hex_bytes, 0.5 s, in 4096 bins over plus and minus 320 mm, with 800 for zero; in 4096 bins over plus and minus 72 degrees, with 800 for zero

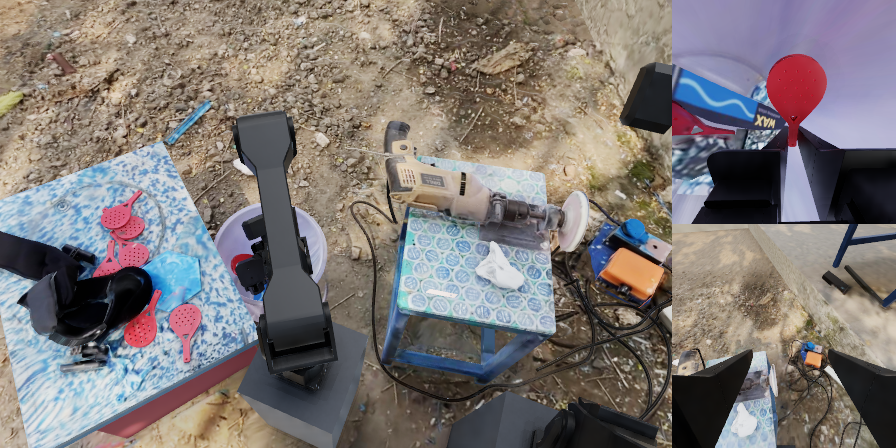R 402 360 358, 29 65 70, 93 -2 -36, 86. L -162 891 456, -44 77 47, -35 -63 70, 8. Camera 639, 0 86 52, 100 0 0

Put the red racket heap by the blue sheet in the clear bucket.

8008008008008008000007F37B485D809802805B35
